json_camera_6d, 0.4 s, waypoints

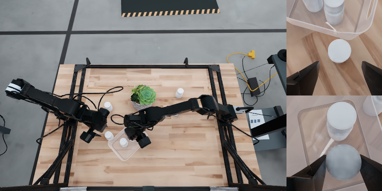R -57 219 980, -41 58 71, -52 -78 34, 37. L -217 188 961, 39 58 71, -49 79 -37, 53. Camera 1060, 0 -41 -91
{"right": {"position": [-0.057, 0.219, 0.980], "rotation": [-0.754, 0.226, -0.616, -0.516, -0.784, 0.344], "gripper": 0.037}, "left": {"position": [-0.217, 0.188, 0.961], "rotation": [0.778, 0.204, -0.594, -0.489, 0.789, -0.371], "gripper": 0.053}}

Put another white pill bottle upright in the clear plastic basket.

{"right": {"position": [-0.058, 0.224, 0.990], "rotation": [-0.755, 0.226, -0.616, -0.515, -0.785, 0.343], "gripper": 0.024}, "left": {"position": [-0.217, 0.188, 0.961], "rotation": [0.779, 0.204, -0.593, -0.489, 0.790, -0.370], "gripper": 0.054}}
